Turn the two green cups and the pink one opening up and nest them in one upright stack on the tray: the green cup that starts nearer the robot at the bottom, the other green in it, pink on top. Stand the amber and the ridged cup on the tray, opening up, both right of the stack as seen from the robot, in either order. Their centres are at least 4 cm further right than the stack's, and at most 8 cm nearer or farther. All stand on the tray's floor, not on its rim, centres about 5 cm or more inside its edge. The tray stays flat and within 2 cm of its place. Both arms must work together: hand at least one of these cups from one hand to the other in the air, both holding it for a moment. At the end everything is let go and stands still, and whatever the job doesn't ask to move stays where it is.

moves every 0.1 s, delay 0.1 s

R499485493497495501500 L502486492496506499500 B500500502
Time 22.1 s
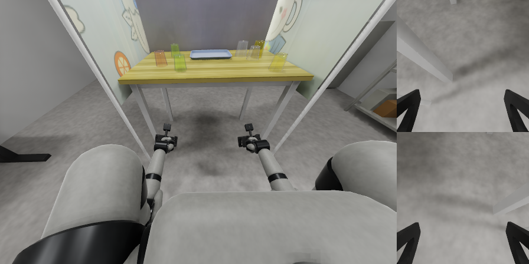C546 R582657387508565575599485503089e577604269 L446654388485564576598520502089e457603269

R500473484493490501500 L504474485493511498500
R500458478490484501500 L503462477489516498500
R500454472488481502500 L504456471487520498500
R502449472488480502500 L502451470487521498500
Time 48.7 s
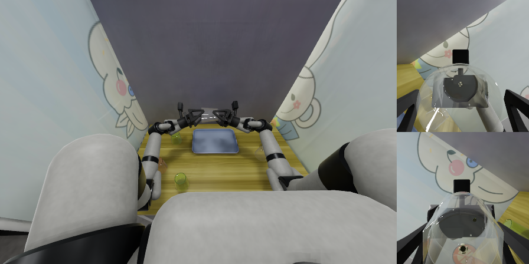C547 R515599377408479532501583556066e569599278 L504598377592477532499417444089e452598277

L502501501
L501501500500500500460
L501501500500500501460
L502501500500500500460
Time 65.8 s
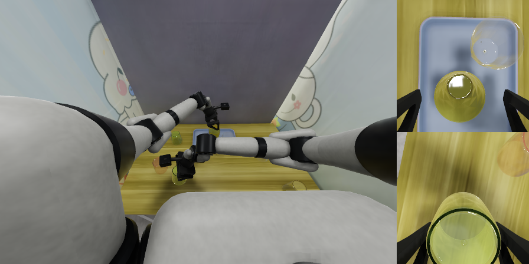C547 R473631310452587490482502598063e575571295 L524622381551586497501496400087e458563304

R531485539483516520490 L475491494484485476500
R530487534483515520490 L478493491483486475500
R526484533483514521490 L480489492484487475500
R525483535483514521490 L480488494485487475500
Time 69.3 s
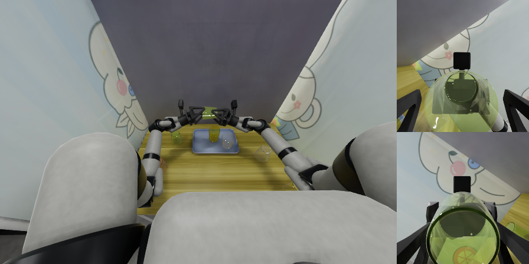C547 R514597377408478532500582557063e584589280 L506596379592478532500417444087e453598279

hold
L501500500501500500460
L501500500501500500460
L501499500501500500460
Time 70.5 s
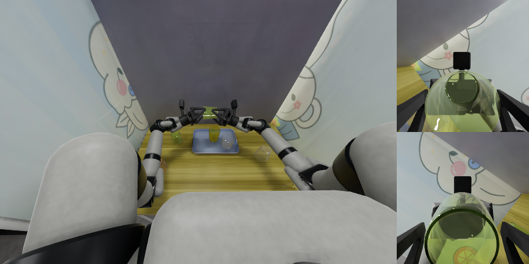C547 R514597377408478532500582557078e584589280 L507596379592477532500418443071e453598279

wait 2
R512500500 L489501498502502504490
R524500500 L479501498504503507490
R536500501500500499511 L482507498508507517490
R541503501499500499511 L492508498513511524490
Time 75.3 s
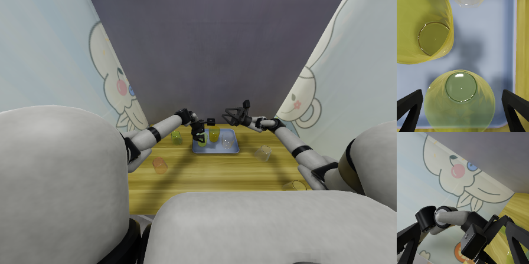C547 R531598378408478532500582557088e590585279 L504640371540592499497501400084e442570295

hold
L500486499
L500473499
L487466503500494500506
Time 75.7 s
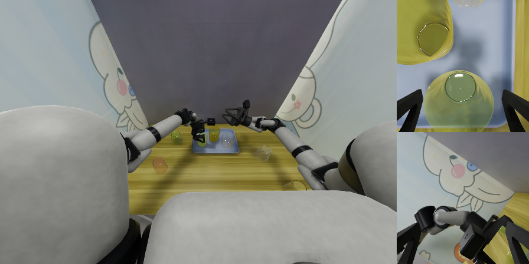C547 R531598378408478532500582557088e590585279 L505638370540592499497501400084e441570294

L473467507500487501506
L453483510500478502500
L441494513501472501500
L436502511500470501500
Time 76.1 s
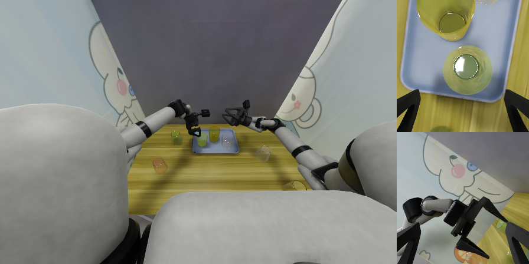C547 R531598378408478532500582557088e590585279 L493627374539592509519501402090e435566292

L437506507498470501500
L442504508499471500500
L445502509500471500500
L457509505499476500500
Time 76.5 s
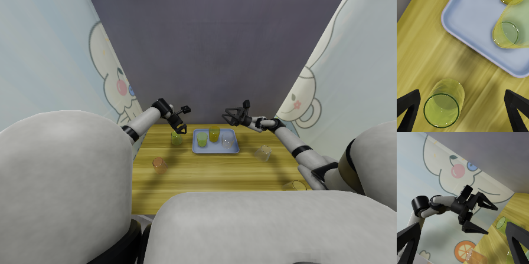C547 R531598378408478532500582557088e590585279 L468628379532592524559501419090e429569287

L471515502499483500500
L487518500499489500500
L498517499499494500500
L503509500
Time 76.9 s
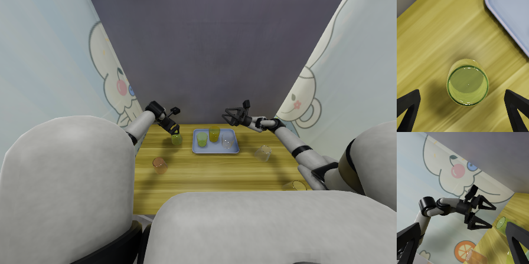C547 R531598378408478532500582557088e590585279 L457633380525592530575501434090e430574285

hold
L498498501
L498498501
L498497502
L499498501
hold
L501505501
L503510503500499499500
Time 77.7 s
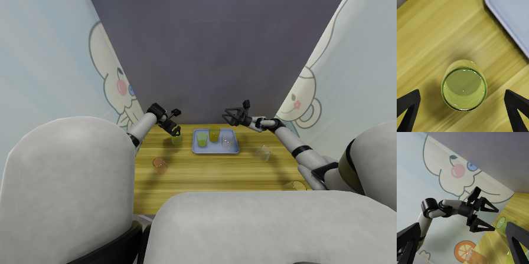C547 R531598378408478532500582557088e590585279 L458635380525592530576500435090e431575285

L505515503
L504518502
L502520500
L502519499
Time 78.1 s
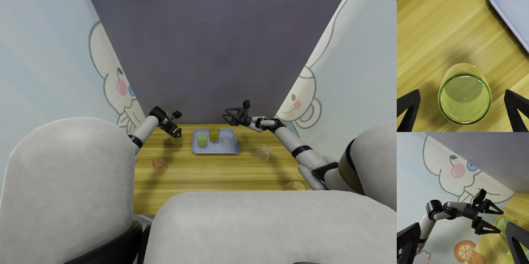C547 R531598378408478532500582557088e590585279 L459641381526592530577500436090e433578285

L503514500
L503510501
L502505501
L502501501
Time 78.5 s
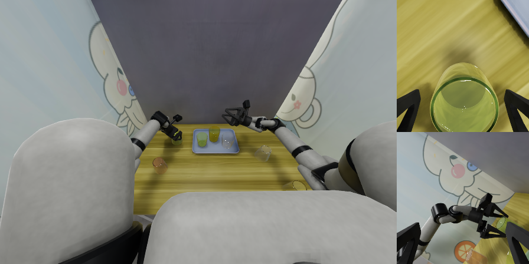C547 R531598378408478532500582557088e590585279 L459647380526592530577499436090e435579285

L501500501500500500460
L501499501500500500460
L501499501500500500460
L501499500501501500460
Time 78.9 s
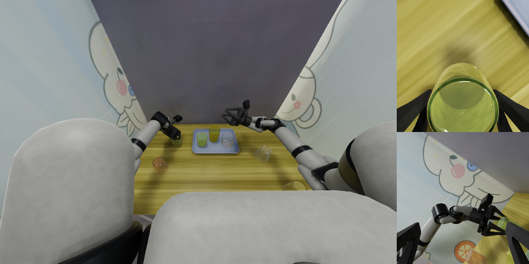C547 R531598378408478532500582557088e590585279 L459647380526592530577499436063e435580285

L501499500500500500460
L500499501500500500460
L500486500
L500473500
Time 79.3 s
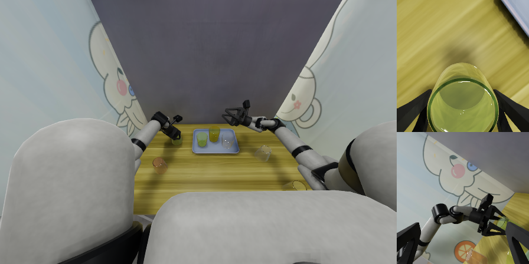C547 R531598378408478532500582557088e590585279 L459647380526592530577499436063e435579285

L505461500500500496490
L510457499500500491490
L521464498499499482490
L528473497498499475490
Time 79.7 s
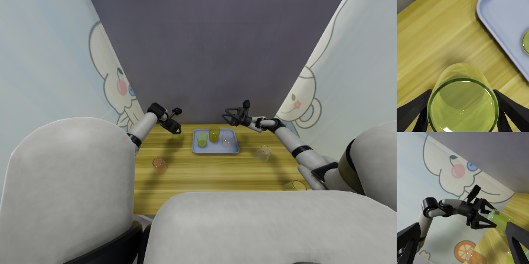C547 R531598378408478532500582557088e590585279 L463632381534589531577493436063e432577285

L534480495497499471490
L539483493497500470490
L541480494498500470490
L540476497499500470490
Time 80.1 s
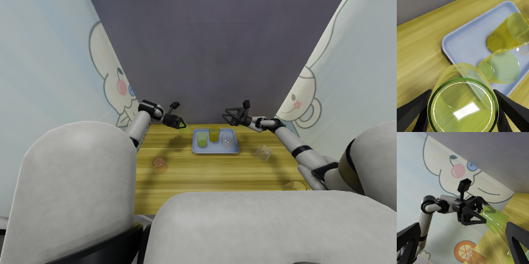C547 R531598378408478532500582557088e590585279 L474622380564570530570462439063e434582283

L540476497499500470490
L540477496499500469490
L538477496499500469490
L537477496498500470490
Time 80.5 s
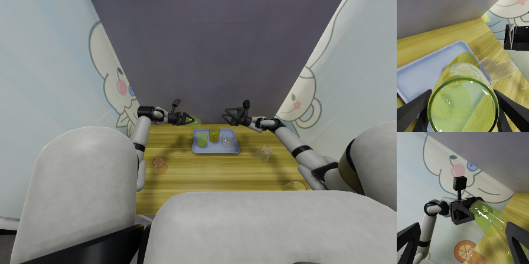C547 R531598378408478532500582557088e590585279 L489612380587538531549436440063e442590281

L537475497499500470490
L537474497499499469490
L533477497499499472490
L530480497499500475490
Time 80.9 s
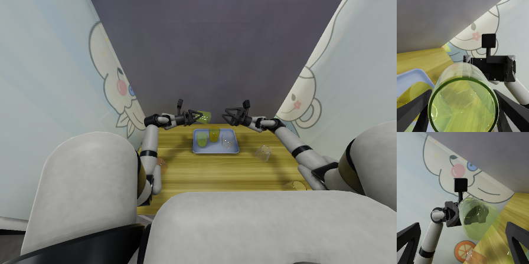C547 R531598378408478532500582557088e590585279 L502603379595501532521421443063e453597280

L521482499500500481490
L515485499500500485490
L506491499500500492490
L503496499501500497490
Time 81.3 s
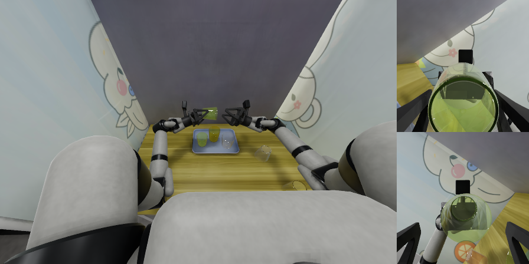C547 R531598378408478532500582557088e590585279 L510598378592480533502417444063e462600279

L500497499
L500497499
L501497499
L501497499
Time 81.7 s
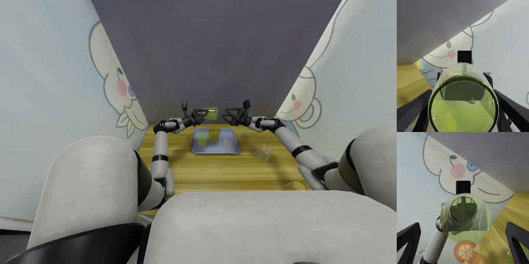C547 R531598378408478532500582557088e590585279 L510598378592479533502417444063e462601279

L501497499
L501498499
L500498500
L500498500
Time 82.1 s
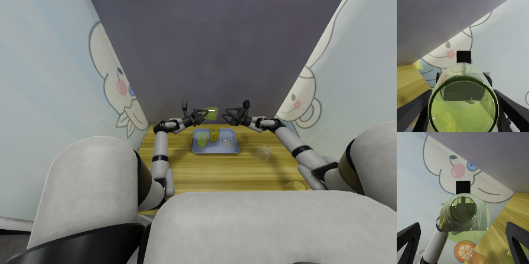C547 R531598378408478532500582557088e590585279 L510598378592479533501418443063e462601279

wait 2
R489498502
R478497504
R472496504
R470496501
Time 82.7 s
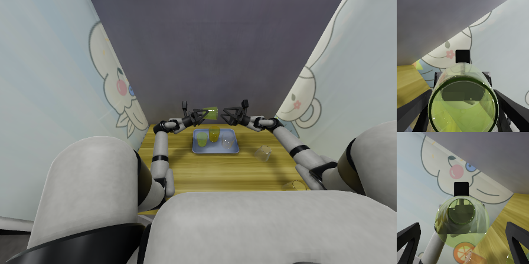C547 R528598379408478533501583556088e589586280 L510598378592478533501418443063e462601278

R478497501
R483499501
R488500500
R491500499
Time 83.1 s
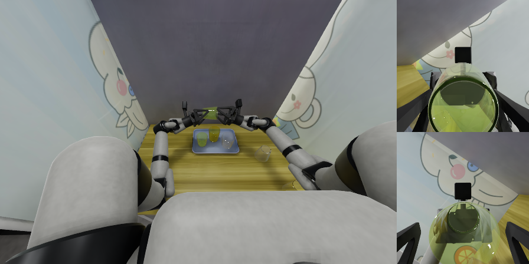C547 R520597379408478532500583556088e586587281 L510598378592478533501418443063e462601279

R495499500
R497500500
R497500500500500500460
R497500500500500500460
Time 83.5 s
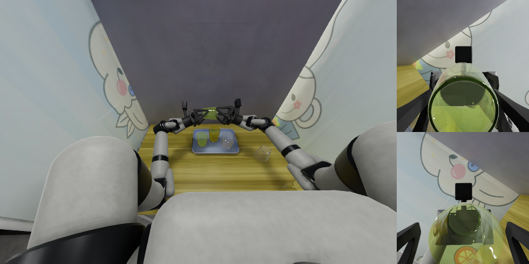C547 R519596379408478533500582557081e585587281 L510598378592478533501418443063e462601278

R496500499500499500460
R497500499500499500460
R497501499500500500460
R497501499500500500460
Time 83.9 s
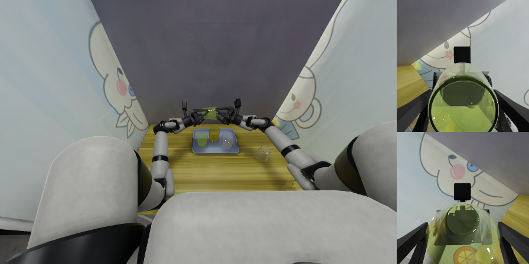C547 R519597380408478533500583556070e585587281 L510598378592478532500418443063e462601278

R498499499 L500500500499500500517
R498499499 L500500500499500500517
R498499499 L501501500499500500515
R503497502
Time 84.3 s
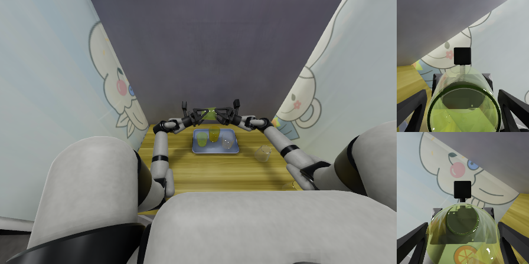C547 R518597379408478532500583556070e585587281 L510598378592478533501418443077e462601278

R504498502
R503499501
R502499501
R510499500501499497490 L486499500
R518499499503497494490 L472499500
R510505497507492485490 L457505492503502506513
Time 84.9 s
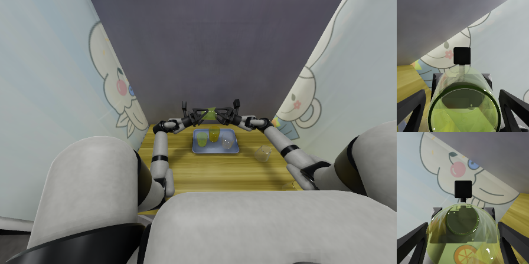C547 R519597378407479531500582557070e585586282 L508598378592478533500417444078e460600278

R497508497511489478490 L453510482506505513513
R486508495513487477490 L454516472509509522507
R485508495513487477490 L458519466512511527500
R487509496513487477490 L460520463512512528500
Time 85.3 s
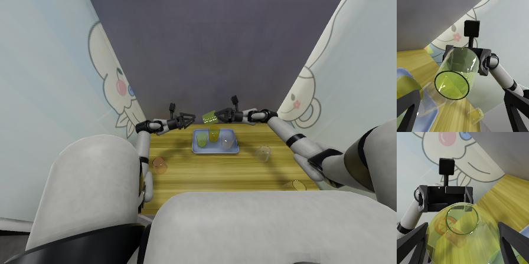C547 R517602377401504515514570570070e588578287 L491602370597495523511424436089e444597274

R488508497513487477490 L460522462512512528500
R488509497513487477490 L459527460510512528500
R486508497513487477490 L460526459510512528500
R485507497513487478490 L459524460511512528500
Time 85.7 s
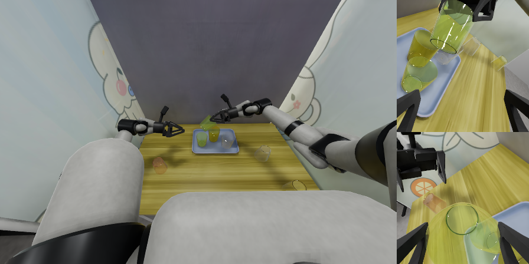C547 R513607375407537500520550584070e587568293 L475610355595531509526444421089e426589264

R485507497513487477490 L458524460511513529500
R485507496513487477490 L459525459510513528500e468468465
R485507497513487477490 L461525458509513528500e473468464
R485507497513487477490 L461527460509512529500
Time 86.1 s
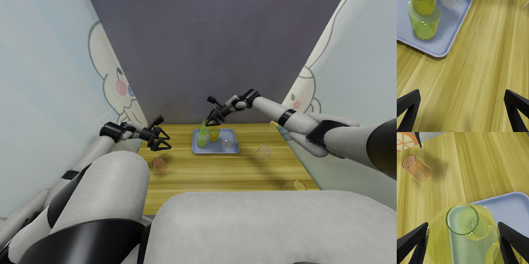C547 R507612372425565493515527595070e583560298 L458619341576565504529471409089e413579250

R486507498513488477490 L464527460509513528500
R487506499512489479490 L473530466507511522500
R489505500511491481490 L484532472504509517500
R493504501509494486490 L494527483503507512500e498495488
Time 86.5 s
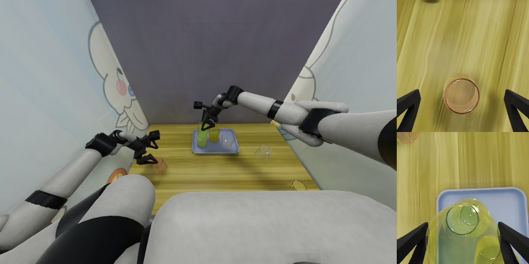C547 R501616370449586495502508600070e576553302 L444628328549587506522494403089e410574237

R496503501506496490490 L498519494503505509500
R500501502503498494490 L500508499502503506500
R502500502501500497490 L502502499501502502500
R503500502
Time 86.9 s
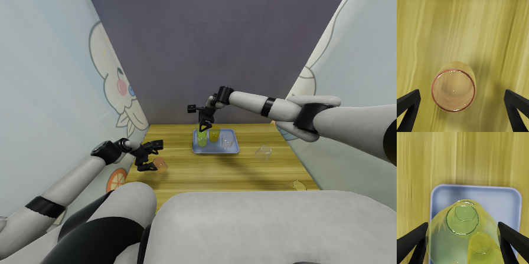C547 R498617370459591498497501600070e572551304 L443635326540591507518500402089e409573234

R503501502
R503501502
R503500501
hold
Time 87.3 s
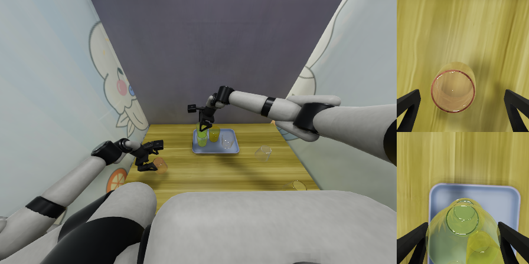C547 R499617370460592498497500600070e572550304 L443635326540592507518500402089e409573234

hold
hold
hold
R501508502 L500501506500495501500
R502516504 L500502513500490501500
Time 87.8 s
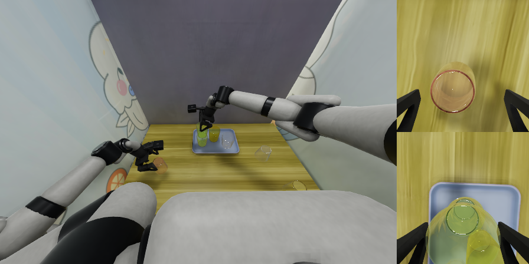C547 R499617371461592499498500600070e572551304 L443635326539592507518500402089e409573234

R500521503 L500505510499493501500
R497524500 L499505507
R496520498 L498512502
R499519496 L498517500
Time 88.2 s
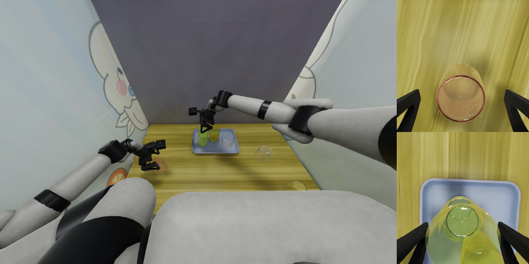C547 R500624373462592499498500600070e570553304 L444639328538592509525499403089e408572238

R499508499 L499516501
R497502500 L499514503
R496500500 L499509504
R497500500 L498505504
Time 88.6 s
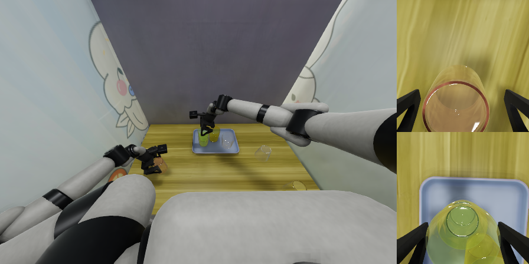C547 R501628372462592499498501600070e570555304 L444647328538592508525498403089e408572240

R498500500 L499501504
R498500500 L499499502
R498500500500500501515 L500498501501500499460
R499500500500500501515 L500498501501500499460
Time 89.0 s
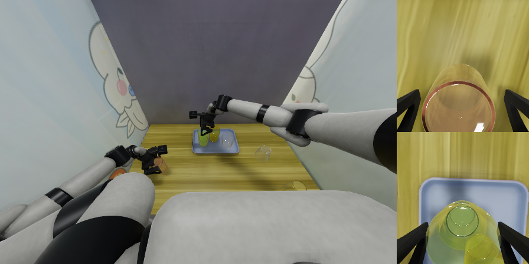C547 R500628372461592499498500600071e570555304 L443648328537592509525499403082e408571241

R499500500500500500514 L500499501500499500460e499496502
L500500500500499500460e499496502
L500500500500499500460
L500499500499500500460
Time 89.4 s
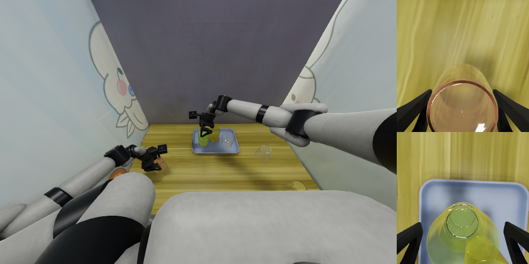C547 R500628372461592499497500600084e569555304 L443647329537592511525501403063e408571241

hold
R501485500 L500486498
R501471500 L499471499
R504462500497503506505 L510460505498499495490
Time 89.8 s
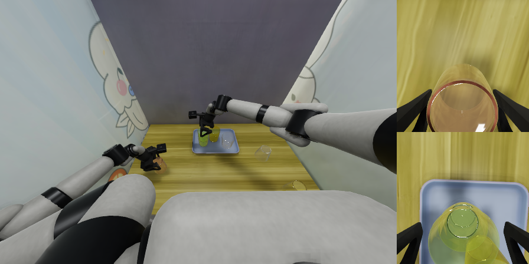C547 R499626372461592499497500600084e570555304 L442644329537592510526500403063e407570241

R510464501493506512505 L519458508496497490490
R521477503489511518500 L532457519493494482490
R524487502486514523500 L541456532493492476490
R523494498484514526500 L543458538493490474490
